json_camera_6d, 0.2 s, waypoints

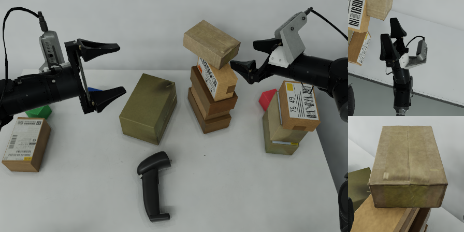R 179 -146 693, -68 -33 66, 69 -59 41, 93. L -114 -87 556, 89 -30 35, -1 -78 -63, 93. Camera 779, 3 -55 -83
{"right": {"position": [0.179, -0.146, 0.693], "rotation": [-0.255, -0.735, -0.628, 0.691, -0.593, 0.413], "gripper": 0.093}, "left": {"position": [-0.114, -0.087, 0.556], "rotation": [-0.461, -0.552, 0.695, -0.014, -0.779, -0.627], "gripper": 0.093}}

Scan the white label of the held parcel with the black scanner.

{"right": {"position": [0.167, -0.151, 0.701], "rotation": [-0.246, -0.734, -0.633, 0.695, -0.589, 0.412], "gripper": 0.094}, "left": {"position": [-0.114, -0.087, 0.556], "rotation": [-0.459, -0.553, 0.696, -0.014, -0.778, -0.628], "gripper": 0.094}}
